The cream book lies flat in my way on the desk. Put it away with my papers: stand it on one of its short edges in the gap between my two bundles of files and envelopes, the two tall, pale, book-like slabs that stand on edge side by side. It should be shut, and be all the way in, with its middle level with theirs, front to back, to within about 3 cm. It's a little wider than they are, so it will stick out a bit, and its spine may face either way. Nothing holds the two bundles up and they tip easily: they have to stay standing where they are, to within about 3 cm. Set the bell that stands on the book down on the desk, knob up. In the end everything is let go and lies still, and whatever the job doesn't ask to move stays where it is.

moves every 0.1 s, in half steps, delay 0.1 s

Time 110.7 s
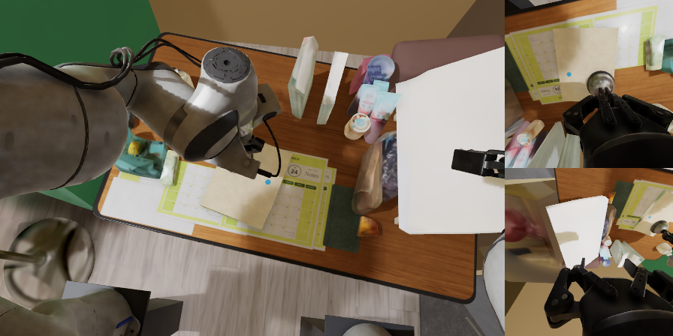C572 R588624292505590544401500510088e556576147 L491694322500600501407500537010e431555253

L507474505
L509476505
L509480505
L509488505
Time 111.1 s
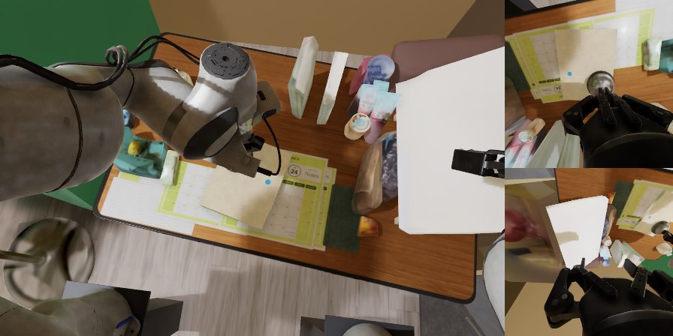C572 R588624292505590544401500510088e556576147 L491691322500600500407500537010e431555252

L508498503
L506504501
L504506500
L502508502
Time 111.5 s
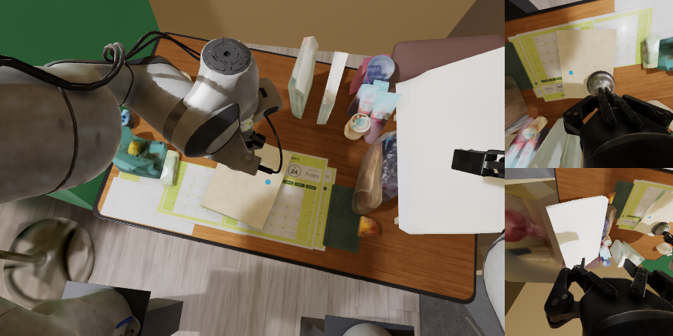C572 R588624292505590544401500510088e556576147 L492690323500600500407500538010e430554251

L500508502
L500508502
L500506504
L502504504
L502502504
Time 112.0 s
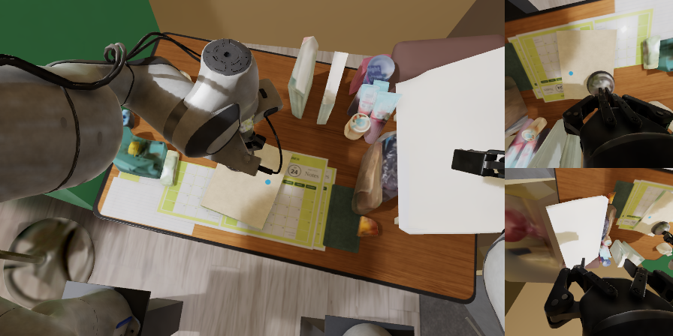C572 R588624292505590544401500510088e556576147 L492691322500600500407500538010e431555251

hold
hold
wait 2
R482512502494498499500 L484500520
R465524506486494498500 L466500538
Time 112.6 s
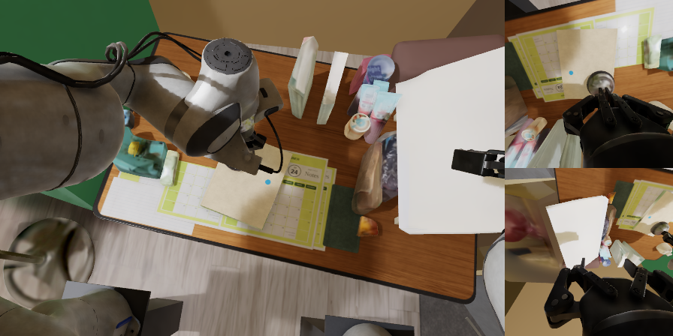C572 R588624292505590544401500510088e557575148 L492691323500600500407500538010e430555252

R444536507477492495500 L442500568
R428544507471490494500 L422502588
R420548506467490492500 L410504604
R416546504467490490500 L407506608
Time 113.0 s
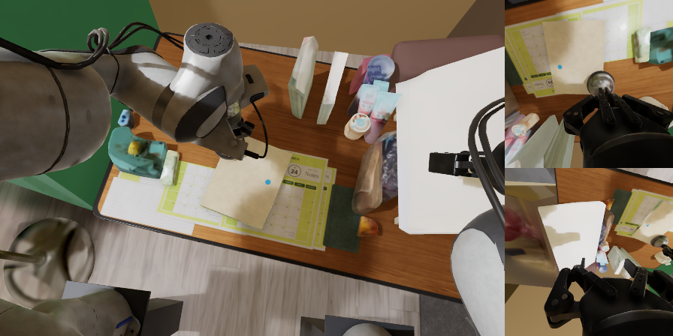C572 R580631293507594535400506504088e558571152 L482691334501600501407501538010e428556255

R413546501464490486495 L419518595
R411548495464490484495 L432530581
R412550489461490479495 L460544549
R411552485463490474500 L483554526
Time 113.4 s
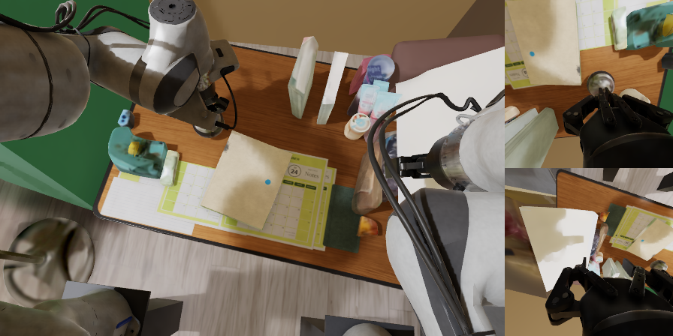C572 R568640292513597520401515496083e558565159 L470693347501600500407501537010e427558262

R417554478464490468500 L497550510
R420556474465490464500 L503544508
R430556468468488456500 L501528508
R435554464472486451500 L501514508
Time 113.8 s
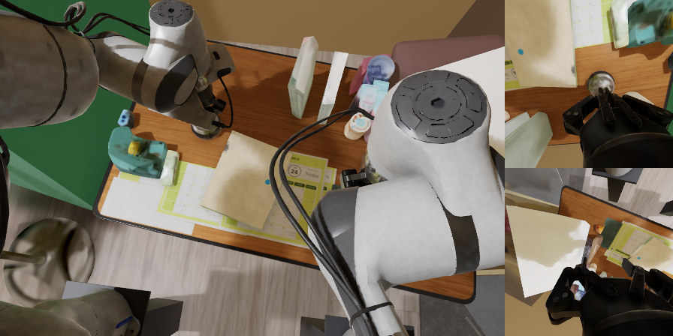C572 R555650288529596505405529485081e556559169 L470700348502600498407502537010e427561267

R441550461475484447494 L499506508504502503490
R444548459479482444494 L499506506504502503490
R453544460486480439494 L497506506504502503525
R457540459490478439500 L497506506504502503525
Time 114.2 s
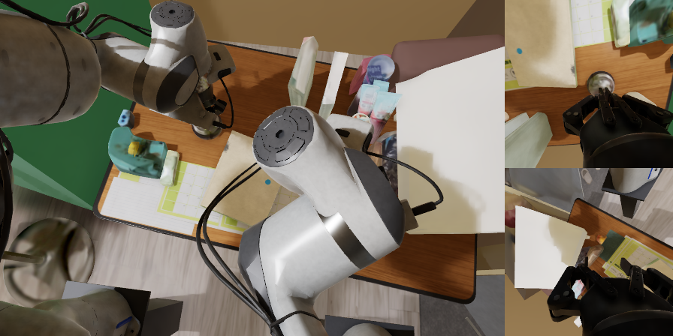C572 R547660281553585500419551471075e553555178 L470700348502600498407502537011e427561267

R463536460496474436500 L499506504502502504524
R465530462502470437500 L498504502502500504515
R468524468508466438500 L504482500502498502507
R468520472513462440500 L508460499504496500500
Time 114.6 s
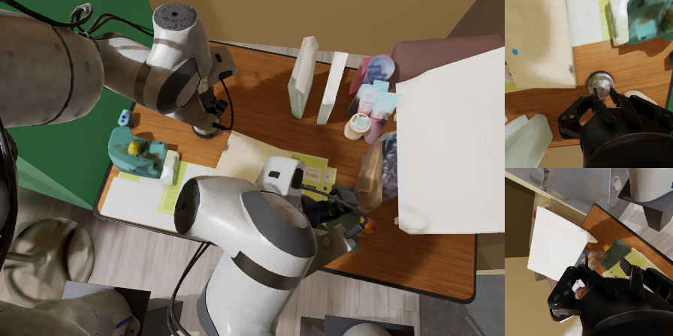C572 R543666274577563511445573459074e548553189 L470701349500600500408500539035e428561267

R467516478519460443494 L541460493515496494509
R462514483522456447494 L571464485527496489509
R456514489523456455493 L599476472534498486515
R457516495515468474500e507518749 L572486463525498489509
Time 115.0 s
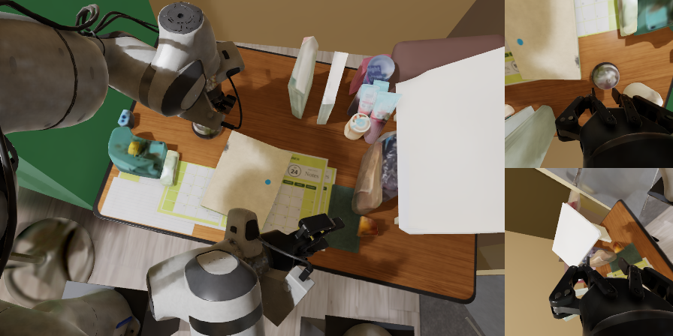C572 R539667270586531541486591460066e545553210 L482697350506599513408500539050e431561265

R447528497516468480500 L573492459527498489506
R435534494518462482500 L580492464529496488510
R422538488521452477500e412594684 L600492465533496488510
R406550477524444481500 L604508463521496489517
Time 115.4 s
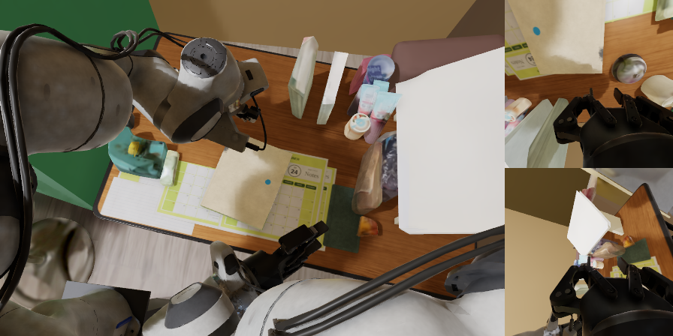C572 R533670270579520558501594466065e541558233 L495697347511596527408499540060e435561263

R398552474526440485500 L598526466511496493509
R385558470527442491495 L560542480503494496506
R379564467528444497495 L526552501502494498500
R374576461525448503495 L505540511502494498500
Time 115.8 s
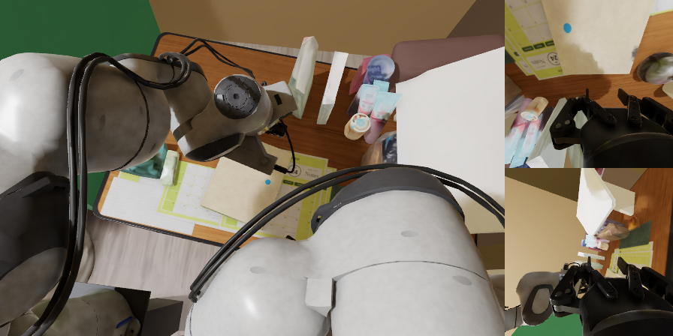C572 R517678265557508582516597480060e524572244 L507701341513594531408499540070e443563262

R373586455523450509500e358622477 L496524515
R374596447520454514500e368624458 L498508512
R376602443518458516500 L499498508
R381602438517462520500 L501494506
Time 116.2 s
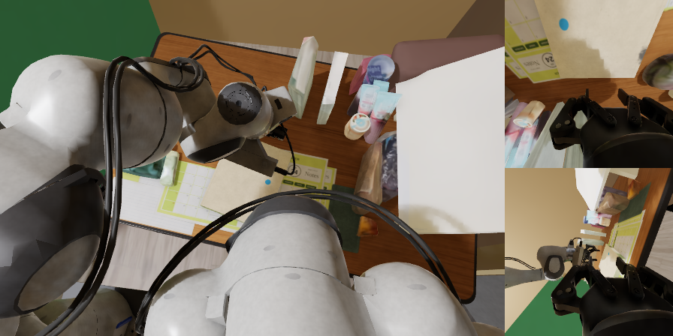C572 R499692258533504594514599491059e505587241 L507705342513594531408499539070e446566264

R389604437515466522500 L500494504
R402600440515470522500 L500496502
R410598443513474523500
R439566461512484515500e452578441
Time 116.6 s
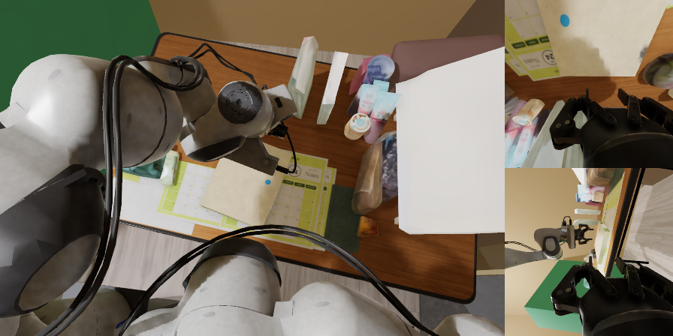C572 R484708248514504599504600496059e493602233 L507704343513594532408500538070e446566264

R463536480509494511500e473548459
R479510497509500507500
R484494504507500505500
R489490507506500503500
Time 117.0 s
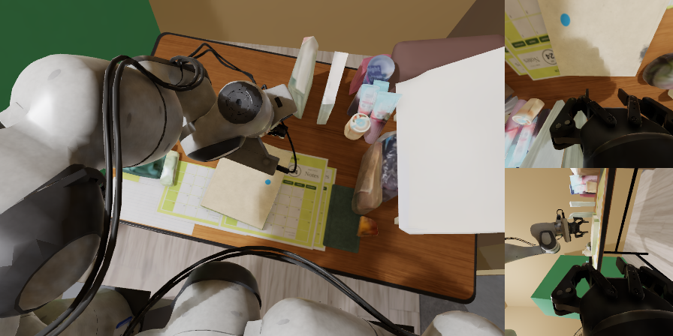C572 R481714244511502599502600497059e489609228 L507704343513594532407500538070e446566264

R491490507506500503500
R493492505
R494494501
R496496499
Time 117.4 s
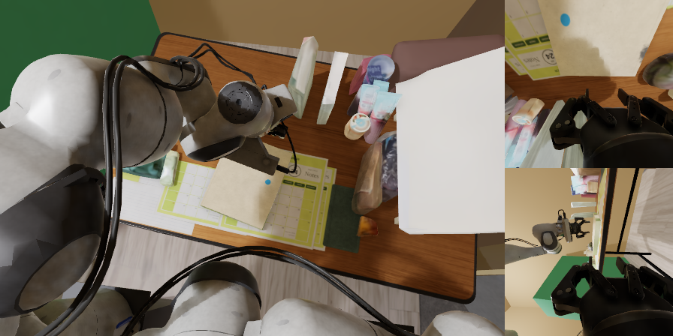C572 R480713246512500599500600500059e489609228 L507704343513594532407500538070e446566264

R498498496
hold
hold
hold
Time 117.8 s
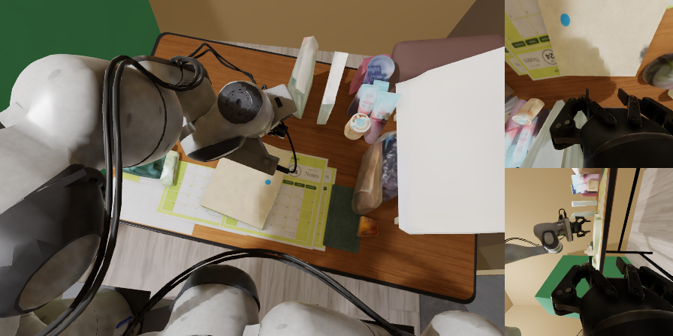C572 R480712245510500599500600500059e489609227 L507704343513594532407500538070e446566264

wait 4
L498520498
L496542497
L495560493
L497572488
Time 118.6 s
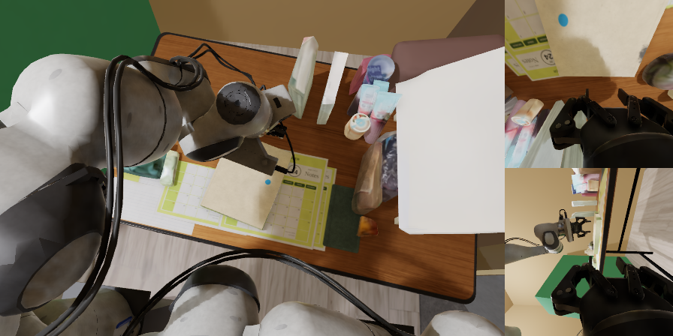C572 R480712245510500599500600500059e489609227 L506706343513594532408500538070e447567265

L495560476
L494542468
L488524449498496500500
L479512432
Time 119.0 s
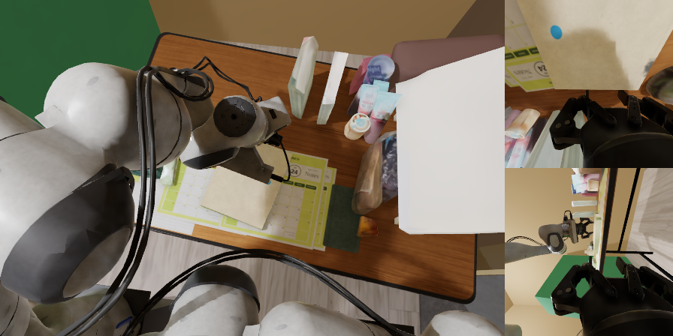C572 R480712245510500599500600500059e489609227 L505713340514594532408500538070e451569264

L469508413498494502500
L463508398498492502500
L458506388496492502500
L458504388496492502500
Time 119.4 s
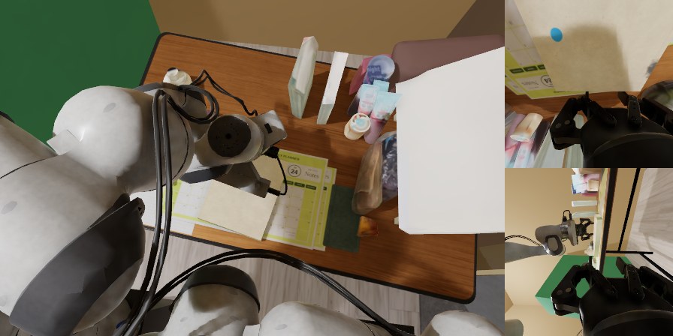C572 R480712245510500599500600500059e489609227 L501713330513594533407500536070e454567257

L456504391496492500500
L455502395498492500500
L458502404498492500500
L461500416498492500500
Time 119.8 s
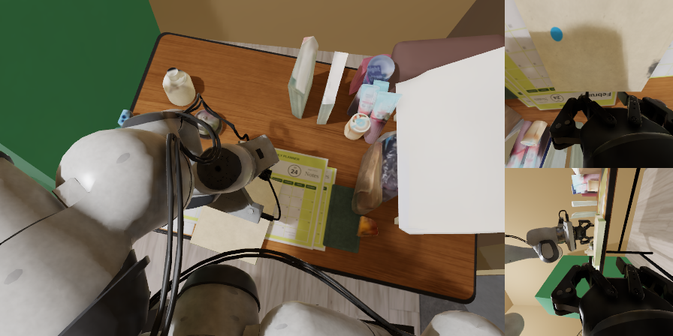C572 R480712245511500599500600500059e489609227 L496714316512594533406500533070e457564248

L472500441498494500500
L481500464
L489484491
L493468511
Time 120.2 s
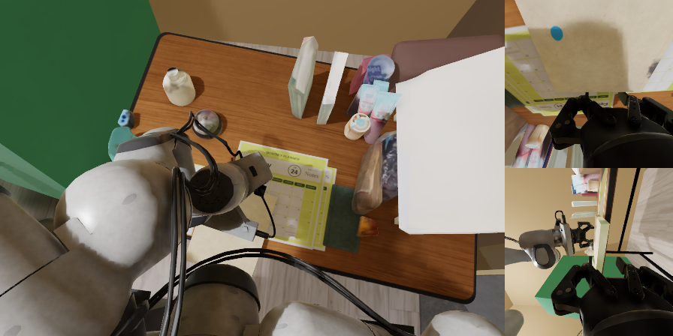C572 R480712245511500599500600500059e489609227 L494714310511594533405500532070e456563242

L486438514
L477410513
L470394504
L467390490496502502500
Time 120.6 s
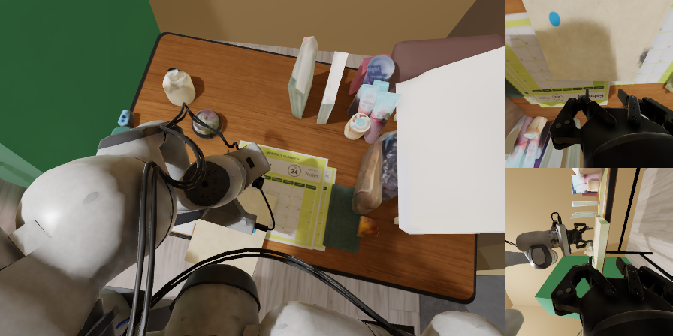C572 R480712245511500599500600500059e489609227 L492704314511593536404500529070e448558240

L471410479492504501500e263448556
L475430477490502501500e247470588
L480452484492500501500e285486589
L490458501496496497500e330496576
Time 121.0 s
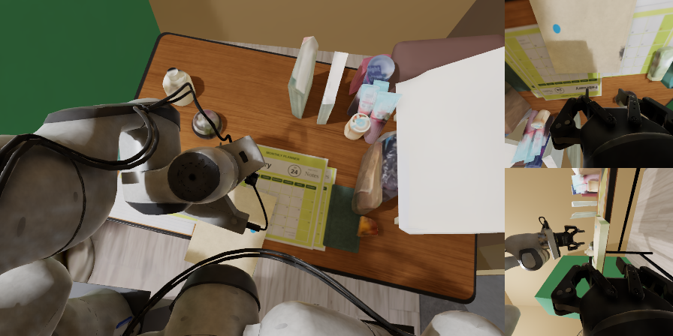C572 R480712245511500599500600500059e489609227 L487696311509594533406497533070e429552241

L501466512497496494500
L505476511497496494500
L503486512
L502490514
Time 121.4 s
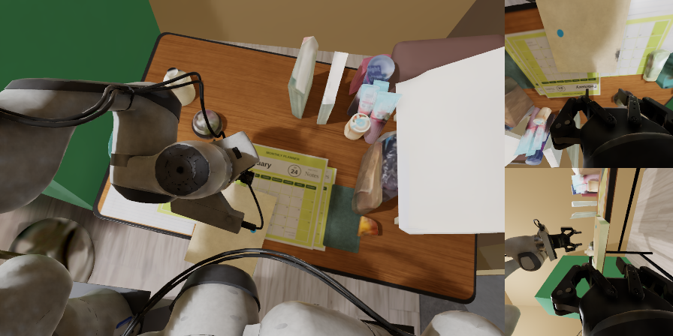C572 R480712245511500599500600500059e489609227 L488692310512594531405502532070e414552248

L500492514
L502492514
L503494510
L505496505
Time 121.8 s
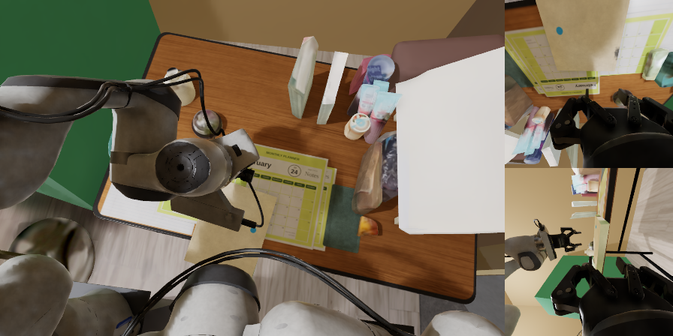C572 R480712245511500599500600500059e489609227 L487691312511594532405501531070e413552248

L504498501
hold
hold
hold
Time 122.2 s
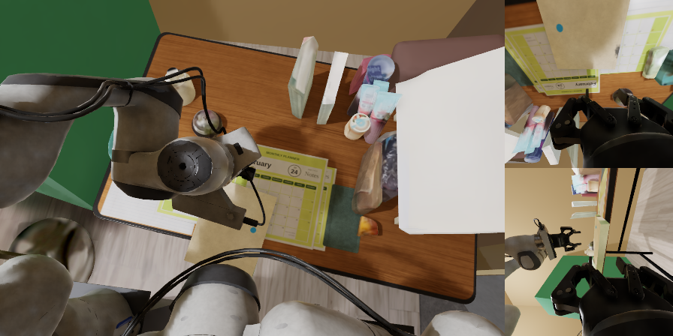C572 R480712245511500599500600500059e489609228 L488691312511594532405500531070e412552249

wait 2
R504500520 L486478504
R509500539 L473454507
R511502559 L457414511
R513502571 L445382515497500494500
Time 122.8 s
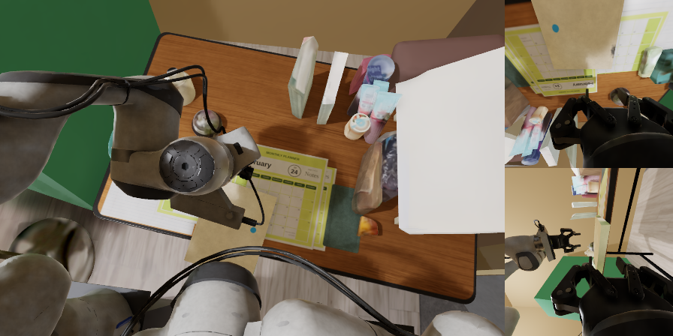C572 R481712249513500599500600500059e490608230 L484686314506594534404496529070e399555248

R509504573 L431362515499504490500
R506504568 L418356508499506488500
R502504546498494498500 L401368498501508488500
R497502527498494498500 L392380489503510490500
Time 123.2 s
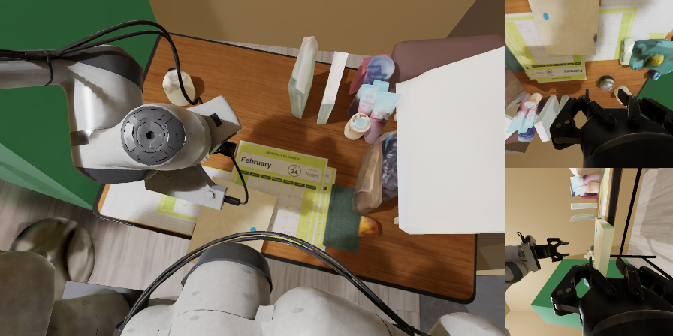C572 R484712257515500599499600500059e492607234 L473668321507593537404496527070e375562243

R491502511500492498500 L383398486507510489500
R489502505500492498500 L379410485509510491500e364616350
R489504505500492498460 L373422486513510490500e387622339
R489504505500492498460 L371428486515510490500
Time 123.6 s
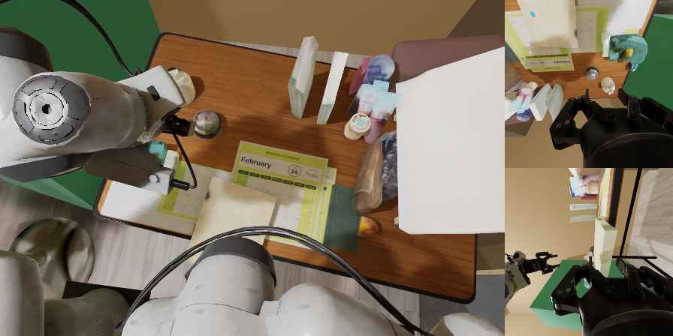C572 R484712258514500599499600500050e493606235 L452651324511589543404499527070e352579224

R491502505500492498460 L381436487517510492500
R492500503500494498460 L391442485517510492500
R494498501502496498466 L419456484513512494500
R496500499500498498476 L441466483512512497500
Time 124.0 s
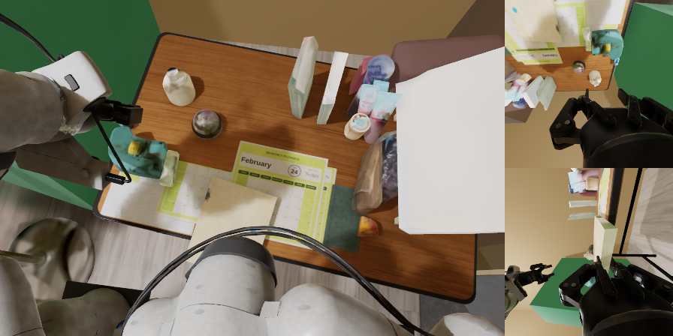C572 R483713259511501599499600500021e493605235 L435643326514586550404501526070e344592208

R496492500498500500479 L474484483508510499500
R496484500492500501479 L496496482504510501500
R498468502484500504479 L506506483500510502500
R499452504477500507490e552402516 L508508487500510504500
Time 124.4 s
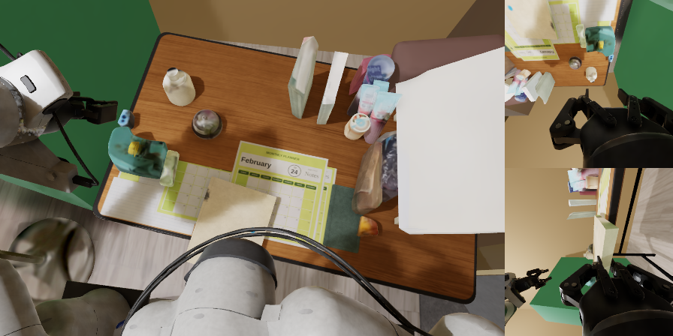C572 R483712259511503599499600497021e495601235 L431640325517583553404502528070e342600201

R503430508467502510490e586362524 L507508489499508504500
R507414511461502513490 L507508489499508504500
R517398520454502516490 L505506491499506504500
R527388525448502519490 L503504494e498504500
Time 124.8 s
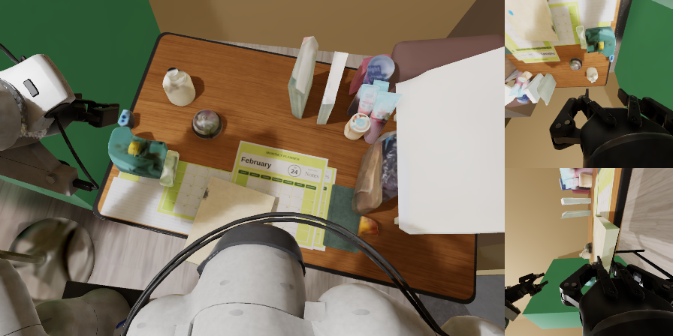C572 R482705260511521597494598480021e507584236 L432641324517584552405500530070e342600201

R538382534446500519490 L501502496e498506500
R549382540446500519490
R559384549448500521490e756354131
R566382558448504523490e735418102
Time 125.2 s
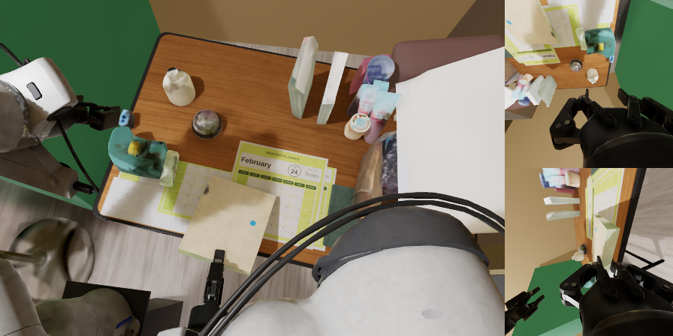C572 R485693263509548587489587453023e534559226 L432641324517584552405500531070e342600201

R561376573447510529490e709464137
R546358591447516541476e697494201
R519346604450520555475e674508281
R501342605457524560474e648514361
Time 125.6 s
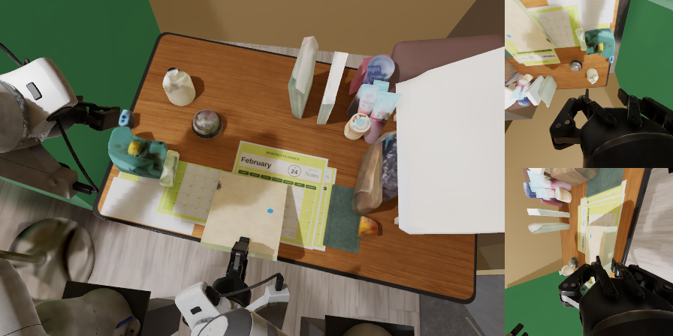C572 R495682274511575565478566428024e558551196 L432641323516584551405500531070e342601201

R518372598468528548475
R536424576466534534478
R547462569463538525479
R549478570462542519479
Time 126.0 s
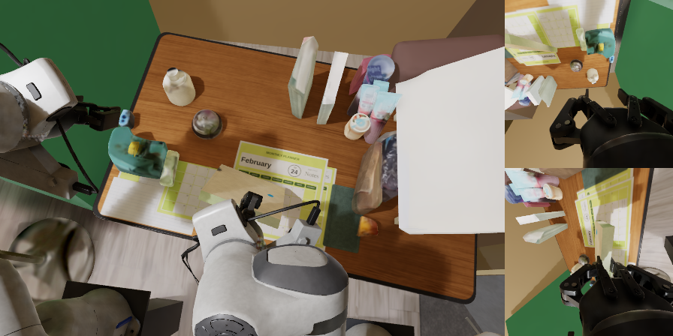C572 R498668285502586552457547423021e571551187 L432641323517584551405500531070e342601201

R548480577464546519490
R548480579466550516490
R550486574467552514490 Le496508502
R549492570469554514490 Le495508505
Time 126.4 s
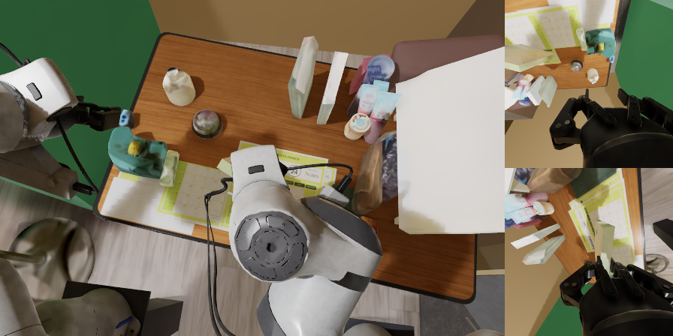C572 R506664296498593537434526429021e574551193 L432641323517584551405500531070e342601201

R550496562471556514490
R552500558473558513490
R551502552477562511490
R552502548479564509490
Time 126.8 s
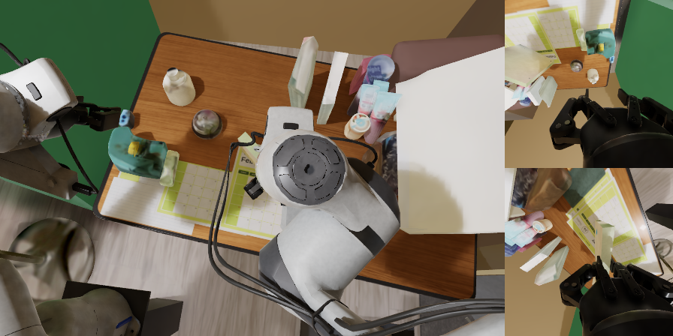C572 R512664303495596529419513443021e574550196 L432641323517584551405500531070e341602202

R548502542483568506490
R543504539484570504490
R536504534488572501490
R532504532488572499490
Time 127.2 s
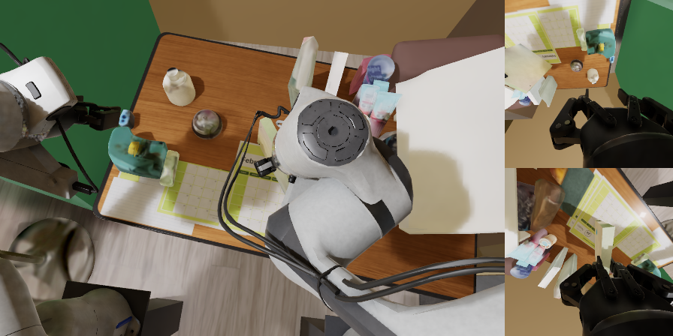C572 R518663307497597526406506467021e573550199 L432641323517584551405500531070e341602202

R528504529490574497490
R526504529489574495490
R524504529489574493490
R524506531489572493490
